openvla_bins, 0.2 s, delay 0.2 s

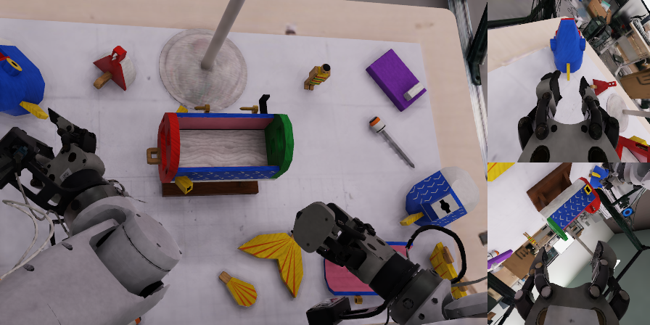R 93 65 751, -71 -60 38, -49 3 -87, 90. L -269 -46 776, -57 -66 49, 71 -70 -11, 33. Camera 852, 27 -27 -92

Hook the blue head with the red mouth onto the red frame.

128 128 128 128 128 128 191 128 127 128 128 128 128 72
